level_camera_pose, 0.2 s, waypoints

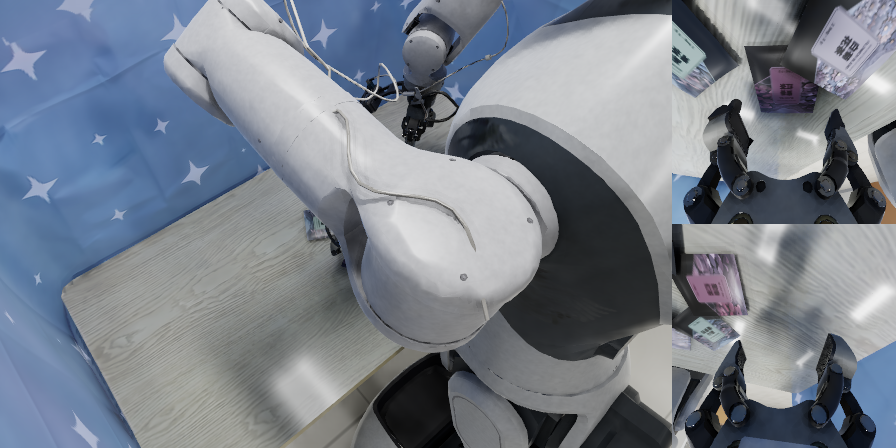R 173 756 774, 1 100 0, 35 0 94, 92. L 57 798 503, -1 100 1, 93 1 -36, 93. Camera 833, 0 81 59, 100 0 0
R543689444501600500535500594092 L514700376499600501593501464093

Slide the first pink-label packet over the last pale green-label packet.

R543689444501600500536500593092 L514704376499600500593501464092
